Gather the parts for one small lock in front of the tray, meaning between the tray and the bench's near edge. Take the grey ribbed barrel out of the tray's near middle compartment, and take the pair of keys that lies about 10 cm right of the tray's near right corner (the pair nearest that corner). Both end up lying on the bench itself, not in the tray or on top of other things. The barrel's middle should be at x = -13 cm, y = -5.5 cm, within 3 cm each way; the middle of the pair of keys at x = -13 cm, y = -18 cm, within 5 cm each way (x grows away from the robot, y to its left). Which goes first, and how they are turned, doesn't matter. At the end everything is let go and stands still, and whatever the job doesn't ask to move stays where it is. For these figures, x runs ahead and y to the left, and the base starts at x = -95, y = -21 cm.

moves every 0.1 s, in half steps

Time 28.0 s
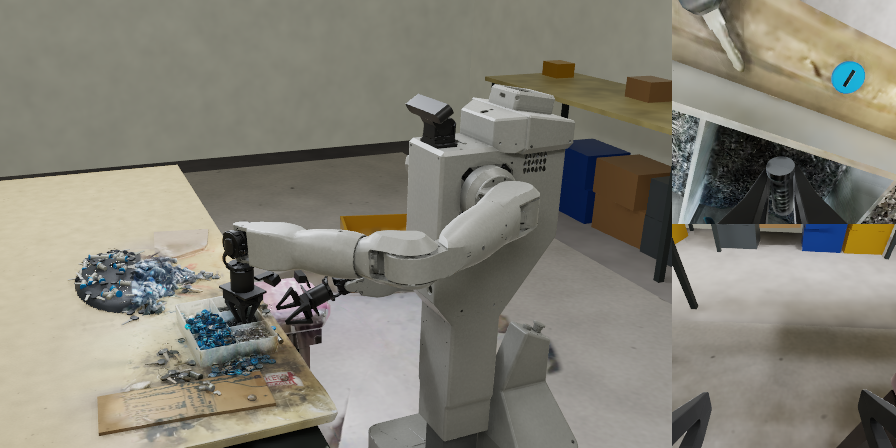C520 R460752753413535465462499593089e610742806 L446711658500600501570500429015e542652609 E500533

L500476500
L499452502
L497436501
L493428501
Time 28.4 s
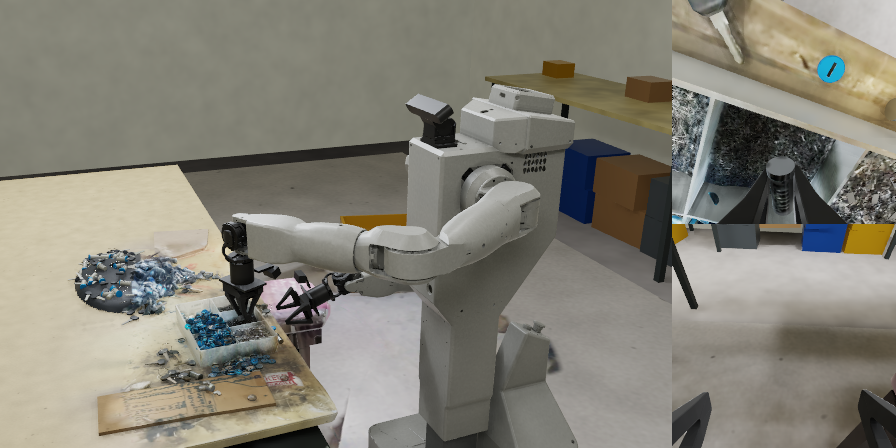C520 R460752753413535465462499593089e610742806 L446704657502600499571499429015e541650609 E500533

L496454500
L497484501
hold
L504506502
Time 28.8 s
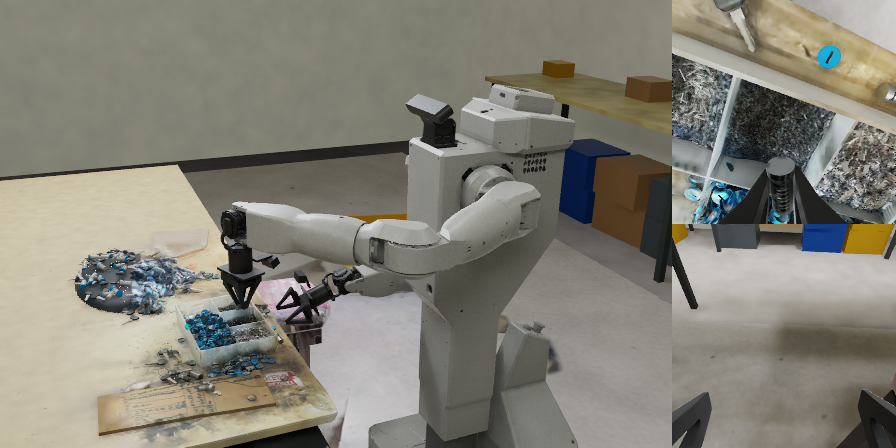C520 R460752753413535465462499593089e610742806 L445699658500600500571500429015e541647609 E500533

L504504502
L502502501
hold
hold
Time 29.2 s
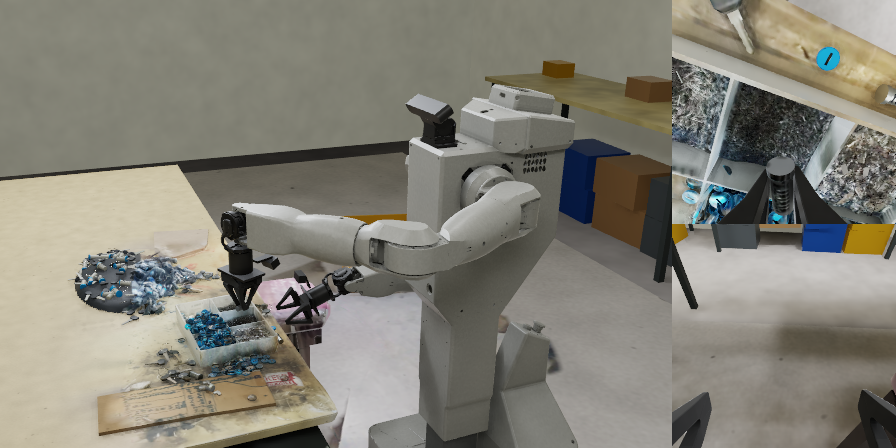C520 R460752753413535465462499593089e610742806 L445699657500600500571499429015e542647608 E500533

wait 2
L529500499500506500490
L560500496502514501490
L575500492502516501490
L574506487500516500490
